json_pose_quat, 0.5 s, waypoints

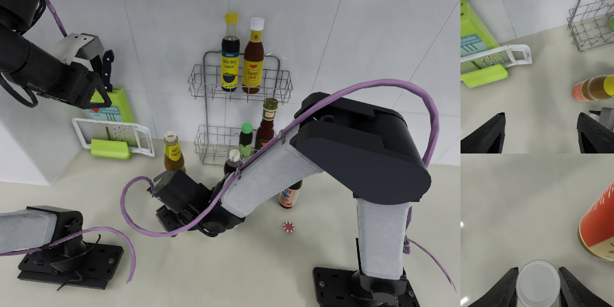R 140 138 32, 41 60 -69, 82 -58 -2, 29. L 210 272 305, 58 -18 -80, -29 -96 0, 56. Camera -170 -30 548, 72 4 -69, 9 -100 4
{"right": {"position": [0.140, 0.138, 0.032], "rotation": [0.187, -0.818, -0.420, -0.345], "gripper": 0.029}, "left": {"position": [0.210, 0.272, 0.305], "rotation": [0.048, 0.937, -0.141, 0.316], "gripper": 0.056}}

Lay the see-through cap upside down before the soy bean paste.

{"right": {"position": [0.137, 0.126, 0.014], "rotation": [0.166, -0.826, -0.424, -0.331], "gripper": 0.011}, "left": {"rotation": [0.048, 0.937, -0.139, 0.316]}}
